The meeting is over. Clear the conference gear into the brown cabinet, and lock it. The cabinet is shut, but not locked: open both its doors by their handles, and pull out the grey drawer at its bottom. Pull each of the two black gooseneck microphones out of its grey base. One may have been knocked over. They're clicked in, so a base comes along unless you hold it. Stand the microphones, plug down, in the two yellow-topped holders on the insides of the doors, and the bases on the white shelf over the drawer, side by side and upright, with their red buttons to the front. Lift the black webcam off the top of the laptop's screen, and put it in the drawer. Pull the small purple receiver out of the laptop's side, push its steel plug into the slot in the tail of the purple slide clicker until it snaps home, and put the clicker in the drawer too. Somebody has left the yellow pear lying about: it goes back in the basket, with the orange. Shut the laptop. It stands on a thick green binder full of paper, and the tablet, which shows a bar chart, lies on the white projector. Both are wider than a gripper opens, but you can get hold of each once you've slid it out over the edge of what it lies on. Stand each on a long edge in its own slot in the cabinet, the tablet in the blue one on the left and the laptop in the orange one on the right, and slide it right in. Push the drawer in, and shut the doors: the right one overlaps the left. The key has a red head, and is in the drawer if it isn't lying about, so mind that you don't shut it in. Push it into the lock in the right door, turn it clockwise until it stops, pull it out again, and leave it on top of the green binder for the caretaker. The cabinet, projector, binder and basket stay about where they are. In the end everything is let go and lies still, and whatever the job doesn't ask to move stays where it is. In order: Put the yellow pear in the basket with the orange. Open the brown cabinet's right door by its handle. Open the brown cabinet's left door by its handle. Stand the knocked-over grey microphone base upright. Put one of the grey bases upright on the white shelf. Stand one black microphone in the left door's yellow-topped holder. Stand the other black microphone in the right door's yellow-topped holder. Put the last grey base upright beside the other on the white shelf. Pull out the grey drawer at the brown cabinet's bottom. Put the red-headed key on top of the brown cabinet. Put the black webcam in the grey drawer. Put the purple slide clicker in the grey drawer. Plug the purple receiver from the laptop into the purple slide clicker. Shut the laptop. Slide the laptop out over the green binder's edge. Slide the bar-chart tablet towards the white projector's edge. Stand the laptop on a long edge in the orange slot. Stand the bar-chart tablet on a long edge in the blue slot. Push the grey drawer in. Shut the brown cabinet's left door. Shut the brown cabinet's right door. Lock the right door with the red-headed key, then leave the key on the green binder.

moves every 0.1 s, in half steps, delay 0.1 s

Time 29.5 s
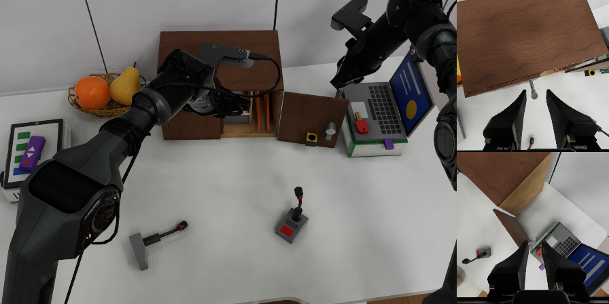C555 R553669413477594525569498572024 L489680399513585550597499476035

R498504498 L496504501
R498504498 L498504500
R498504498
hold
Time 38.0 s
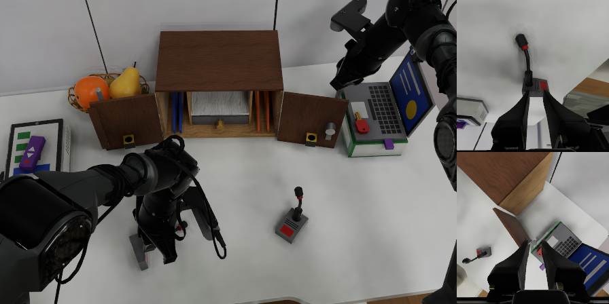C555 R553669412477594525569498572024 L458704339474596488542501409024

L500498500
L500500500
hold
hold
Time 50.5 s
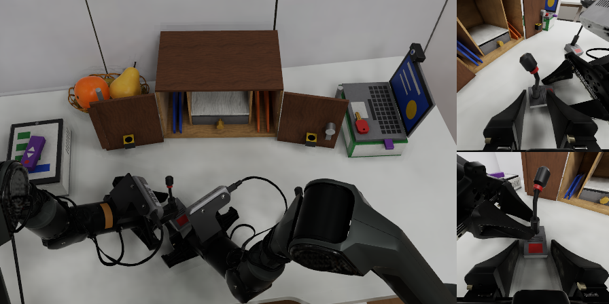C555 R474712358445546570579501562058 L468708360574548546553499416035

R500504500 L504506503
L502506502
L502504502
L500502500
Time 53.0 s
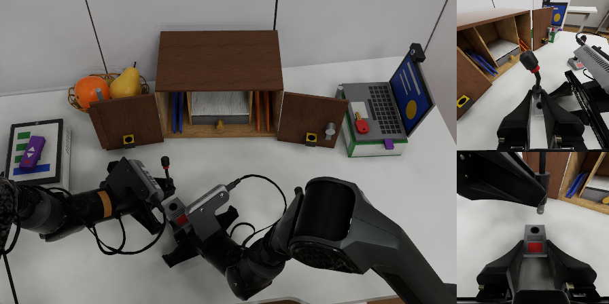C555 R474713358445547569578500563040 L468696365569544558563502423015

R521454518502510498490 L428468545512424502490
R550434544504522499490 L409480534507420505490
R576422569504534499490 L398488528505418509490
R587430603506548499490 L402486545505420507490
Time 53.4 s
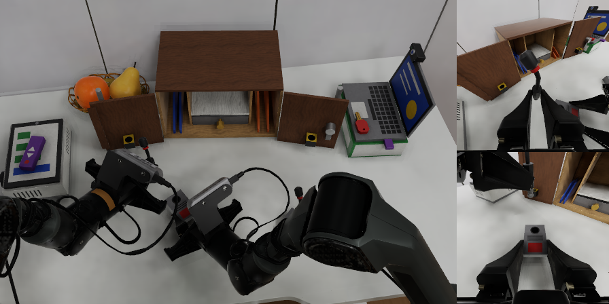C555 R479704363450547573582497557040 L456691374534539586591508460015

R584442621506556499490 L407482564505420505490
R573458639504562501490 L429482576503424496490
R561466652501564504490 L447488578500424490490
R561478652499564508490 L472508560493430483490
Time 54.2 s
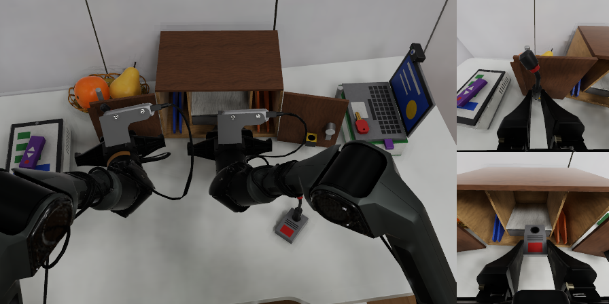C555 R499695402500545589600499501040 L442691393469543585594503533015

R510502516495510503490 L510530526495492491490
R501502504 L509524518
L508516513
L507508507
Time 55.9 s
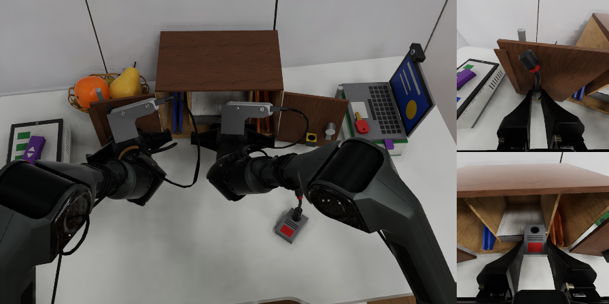C555 R501696406504548588600500495040 L444697397466547582592499538015

R501500533500502498490 L504506501500498500490
R503500547500504498490 L504510501502496500490
R505502556500506498490 L502514502
R507504560500506500490 L502516502
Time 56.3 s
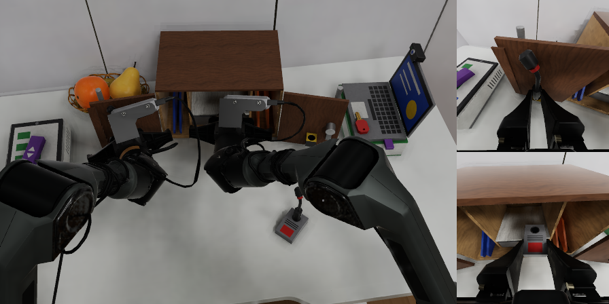C555 R500696411505547588600500494040 L444698397466547581592499539015

R505504556 L502518502
R506504554498506500490 L502526502
R504508537 L500526498
R502510523 L498522498
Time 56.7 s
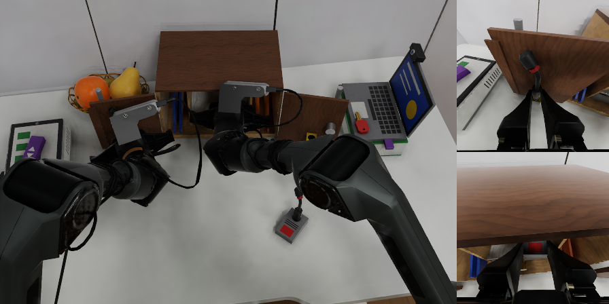C555 R500697420508547588600500491040 L444700398466547582592498540015

R503512509 L498508500
R501510504 L496502499
R501504504
hold
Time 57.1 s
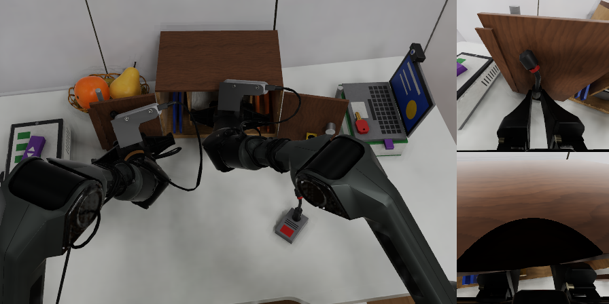C555 R500699421509548587600499490040 L445702398466547581592498540015

hold
hold
hold
hold
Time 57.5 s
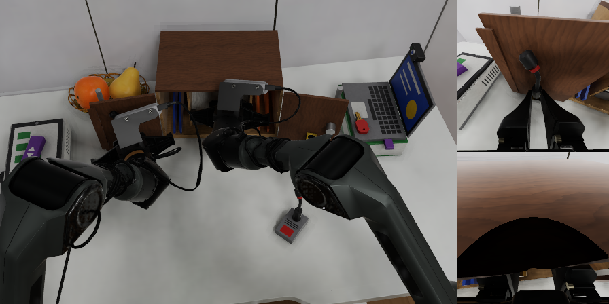C555 R500699422509548587600500490040 L444702398466547581592499540015

hold
hold
hold
R502500500502500500514 L498500500500498500514
R502500500502500500506 L498500500500498500512
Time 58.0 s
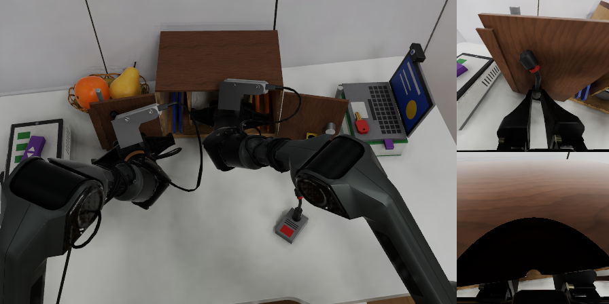C555 R500699422509548587600500490040 L444702398465546581592499540016

L498500500500498500509
hold
R503502496 L502504498
R501502496 L504502501
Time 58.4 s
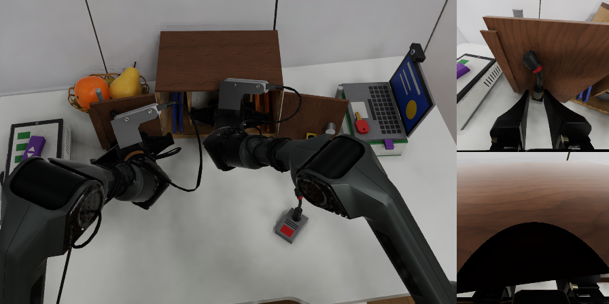C555 R500699422508547588600500490046 L444702398464546581591499541026

L504502501
R500498490 L504502501
R497496483 L504502499
R496492463 L507498493
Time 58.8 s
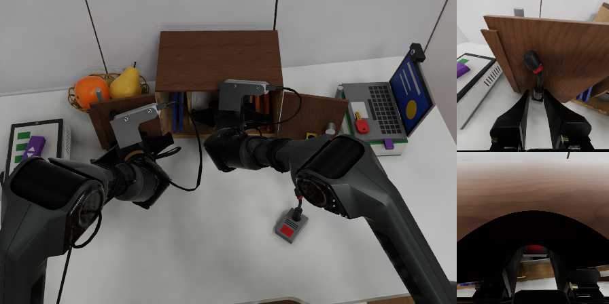C555 R501700421509548587600499491045 L444702398464546581591499541026

R494482446 L510494487
R495470432 L517486470
R493460428 L523476457498504500500
R514432437508498501500 L545474445501512504500
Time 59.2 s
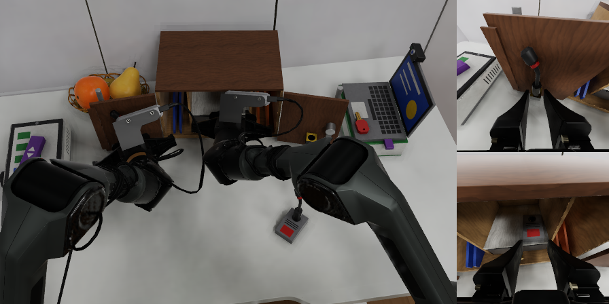C555 R501699413510549587599498490045 L446702396465547581591498541026

R535408449510496502500 L564476442505522507500
R564384458514496502500 L598486435508536511500
R581370462516496501500 L620492432510548512500
R593368475523494498500 L635496427513558510500
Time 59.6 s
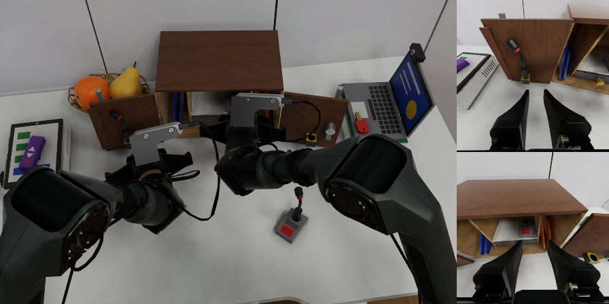C555 R509683403507544589600499493045 L460700384477544587597503524026

R601372488529492497500 L638498421513562506500
R599372514540486490500 L634498412512562502500
R590368533551480484500 L631500404510562500500
R574370532556470477500 L628504399507560497500
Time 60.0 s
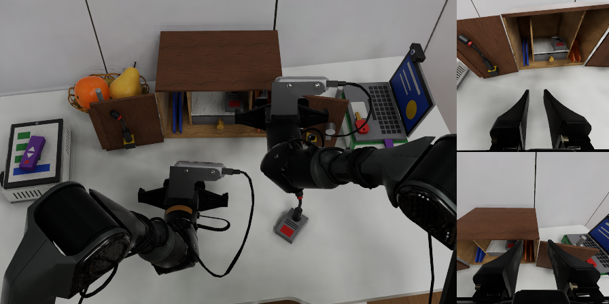C555 R526664403502527596600494500045 L482702370507540591599506490026

R561374522557462473500 L624506399507558495500
R543394495551454470500 L627516405505556493500
R530412475546450469500 L630528412503552492500
R515444446534444467500 L625538417502548490500
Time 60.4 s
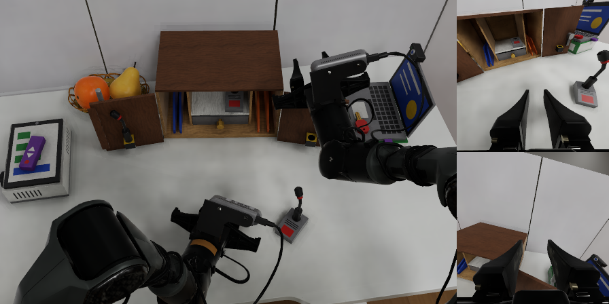C555 R535649406485504599596478516045 L500703357533538586593505463026

R504468426526442464500 L624540423500544490500
R494504402514440462500 L597528441500534490500
R490528387506440462500 L572516455500526490500
R490554373496442463500 L538506476501514492500
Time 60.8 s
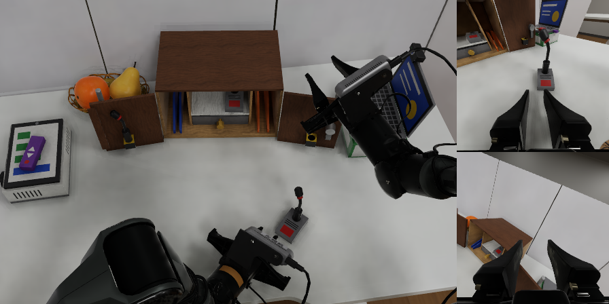C555 R538648392451501587577454544045 L519711344554537575581501441026

R490568365488444464500 L520498487501506494500
R494580363481448467500 L509494495
R496586364477454468500 L507494497
R502594375470460471500 L504494499
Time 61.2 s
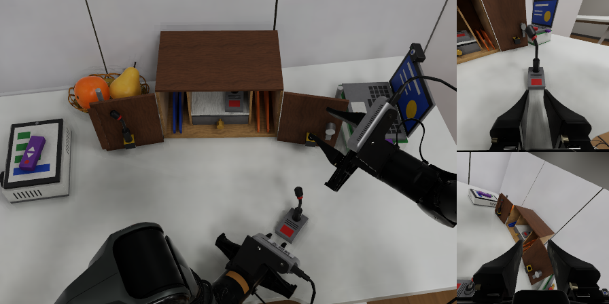C555 R537661370429522568549446569045 L520712343556537574580500439026

R506598386466464474500 L504494499
R510610425452470486500 L504496499
R513620456440476494500 L502496498
R515630482433484503500
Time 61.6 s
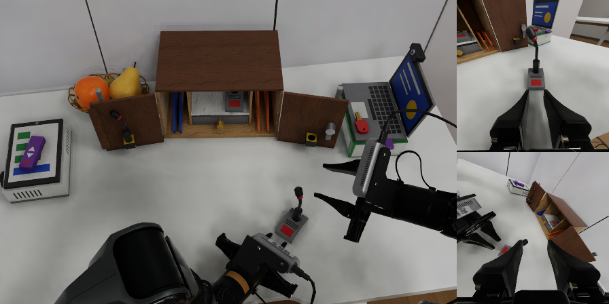C555 R538677357423542548531458586045 L521711343557536574580499440026

R517632497432490507500
R512604500448494510500
R506576499462496508500
R502538500481498505500
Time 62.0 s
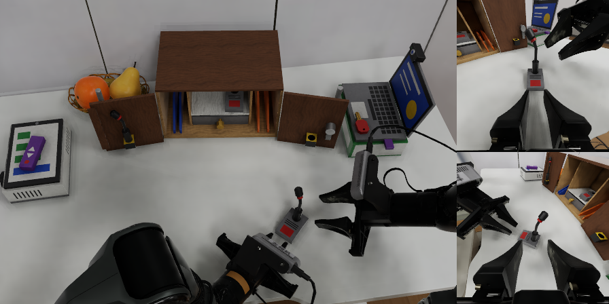C555 R541699355419554524525495597045 L521711343557536574579499439026

R499514504493500503500
R501502506
R501500506
R501500508
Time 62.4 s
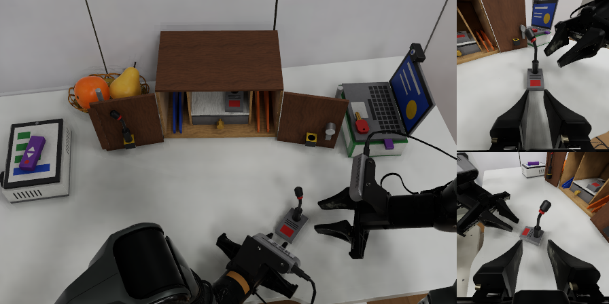C555 R541701354419554521525499597045 L521711343557536574579499439026

R501500508
R499498506
R499498504
hold
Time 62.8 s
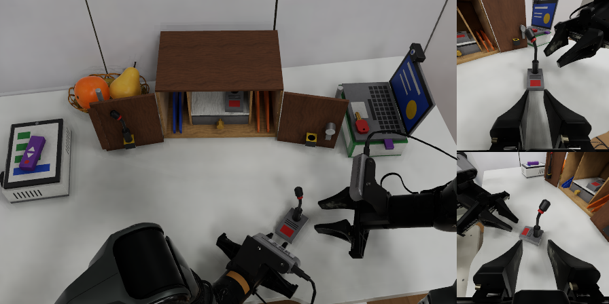C555 R541701354418554521525499597045 L521711343557536574579499439026

hold
hold
R495502505500500500489 L502502502500500500533
R489506508500500502489 L502502502500500500533
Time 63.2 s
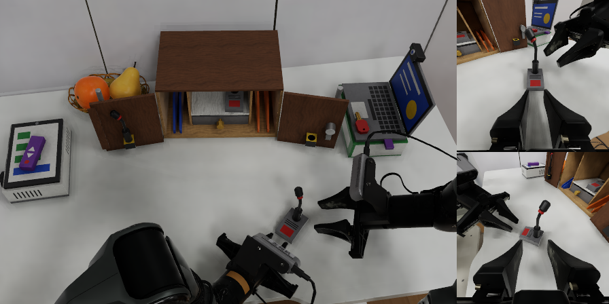C555 R541701355418553521525499597043 L521711343557536574579499439032

R476514512500500502495 L508506513500500500519
R464520512 L515510523
R460522512 L521514534
R460522512 L524522540
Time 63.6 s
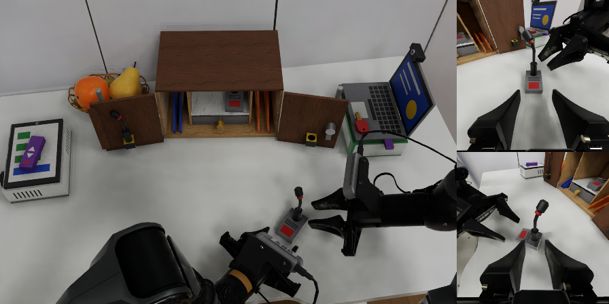C555 R537703357418552522526500597035 L523711344558534574579498439058

R468520509 L522524538
R477516504 L521526534
R488510502 L516522525
R494506499 L511518518
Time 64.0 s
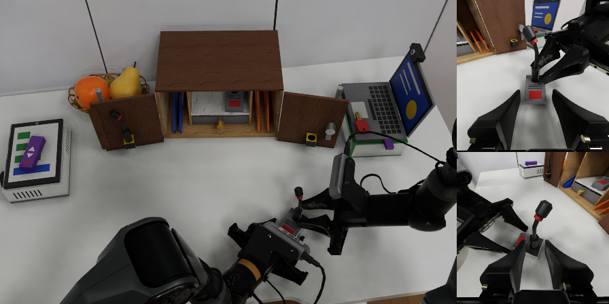C555 R533706358418552522526500597035 L527713350558534574579497439058

R496504497 L504514511
R496504497 L501512508
R496504497 L499510506
R496504497 L499508504
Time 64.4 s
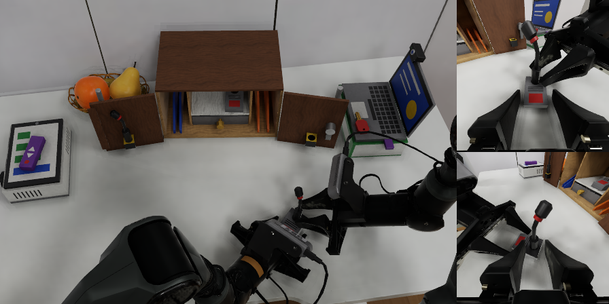C555 R532706358418552522526500597035 L528714351558534574579497439058

R498504498 L501508504
L499508504
L499508504
L500506502
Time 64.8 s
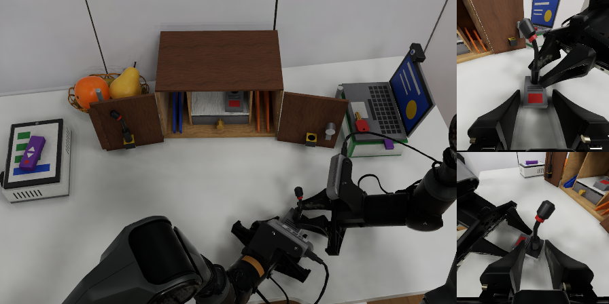C555 R532707358418553522525500597035 L528715351558535574579498439058

hold
hold
hold
hold
R500500500502500500465 L500500500500500500460
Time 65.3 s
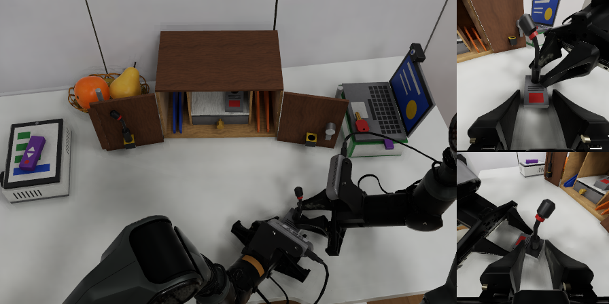C555 R532707358418553522525500597035 L528715351558536574579499439058

R500498500502500500465 L500500500500500500460
R500498500500500500481 L498500500500500500460
R500500498500500500487 L498500500500500500462
R500498498500502500487 L500500500500500500462
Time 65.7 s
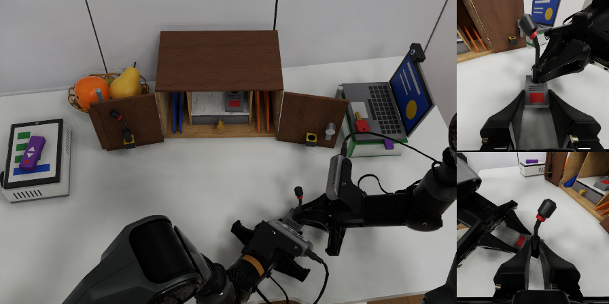C555 R532707358418553522525499597015 L528715352557536574579499439040

R500498500500500500487 L500500500500500500462
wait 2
R500496498
R500494498
R500482498
R500472500
R500456500
R498444500502500502490 L496504497
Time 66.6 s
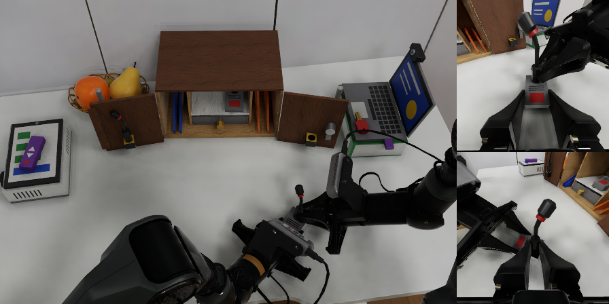C555 R532704358419554523526499597015 L528715352558535574579498439040

R490436515505512507490 L496504497
R483434530507522509490 L496502499
R483436554512542512490 L498496500
R488438575518560515490 L498492500
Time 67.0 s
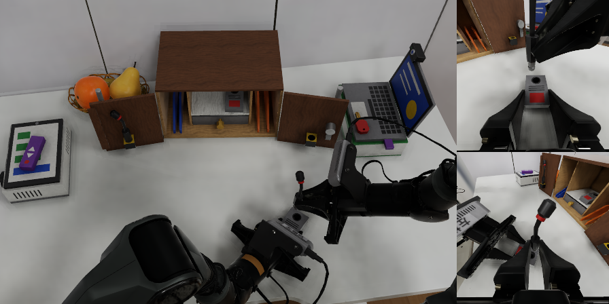C555 R530694362419549532535496594015 L528715352557536574579499439040

R511448583520574513490 L494474513502496500490
R531454582521578509490 L488458524504492501490
R558462580520582503490 L474438563507478497490
R573466577516582499490 L458424597509466495490
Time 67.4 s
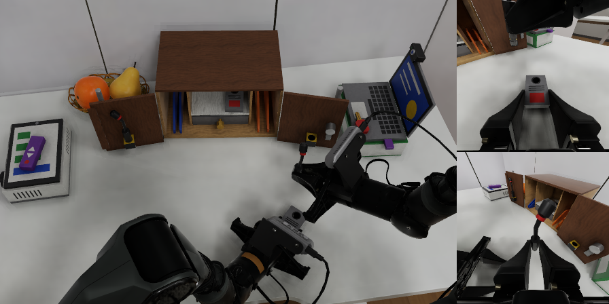C555 R533687374438540567570491571015 L526712354555536575581500441040

R585470579514584498490 L441418624511458494490
R589472577512584498490 L431414637511454492490
R589480563507582497490 L421420635509452491490
R587486549502582498490 L412430632507450493490
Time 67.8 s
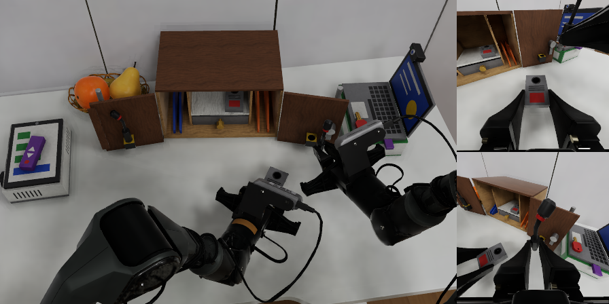C555 R546683385475536590594486532015 L516702375535532588593501462040

R582504519492580499490 L401452626503450494490
R578520496486580502490 L391470620498450498490
R547530487481572505490 L387488611492452497490
R518536487480564511490 L386504601490456498490
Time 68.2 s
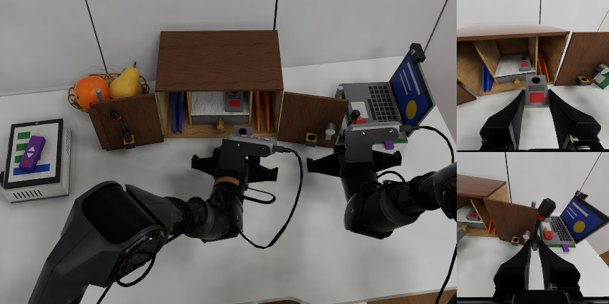C555 R557685386516541590599487489015 L499697395510531595599500490040

R465528519485548518490 L411508575490466496490
R426522547492538523490 L435504552494476497490
R417520562499524520490 L467498529496488497490
R427520563499516516490 L494492513
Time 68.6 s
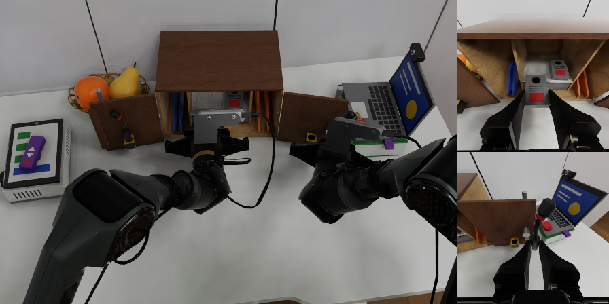C555 R548689391531549581594497465015 L485700405493536593600500507040

R459524550498508510490 L505490507
R481524540 L507488505
R494522525 L505488507
R501516518 L505488507
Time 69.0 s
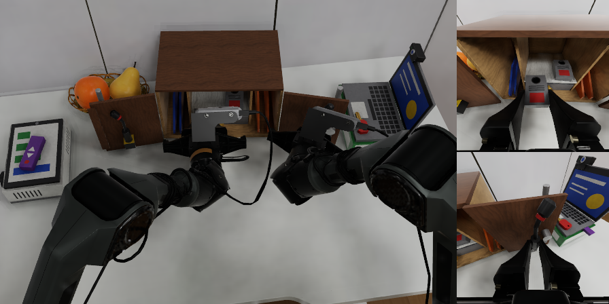C555 R543692397532551580593501462015 L485700405493537593600500507040

R498506514 L505490505
R496500512 L504492503
R496498512 L502496500
R498496510
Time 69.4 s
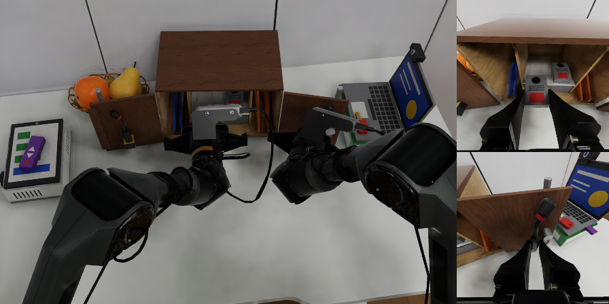C555 R543694397533552579592500462015 L485699406493536593600499507040

R498496510
R499496508
R499498506
hold
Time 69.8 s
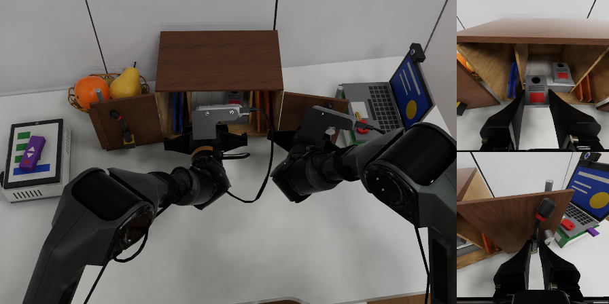C555 R543694398532551580593501463015 L485699406493536593600499507040

hold
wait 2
R498502500502502500490 L501498508
R498504500 L501498516
R496508499502504498490 L500500535
